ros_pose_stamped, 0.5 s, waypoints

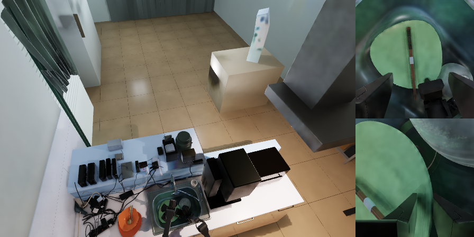R 492 -35 -144, 52 41 -75, -33 -71 -62, 10. L 472 77 117, 40 7 -91, 62 -75 22, 55. Camera -65 126 2064, 64 -16 -75, -25 -97 0
right_pose: {position: {x: 0.4919, y: -0.0346, z: -0.1444}, orientation: {x: -0.901, y: 0.250, z: -0.211, w: 0.284}}
right_gripper: {position: 0.0104}
left_pose: {position: {x: 0.4718, y: 0.0775, z: 0.1170}, orientation: {x: 0.913, y: 0.350, z: 0.205, w: 0.043}}
left_gripper: {position: 0.0546}

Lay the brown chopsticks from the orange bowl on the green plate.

right_pose: {position: {x: 0.4876, y: -0.0368, z: -0.1515}, orientation: {x: -0.905, y: 0.249, z: -0.209, w: 0.275}}
right_gripper: {position: 0.0381}
left_pose: {position: {x: 0.4718, y: 0.0775, z: 0.1170}, orientation: {x: 0.913, y: 0.351, z: 0.205, w: 0.043}}
left_gripper: {position: 0.0558}
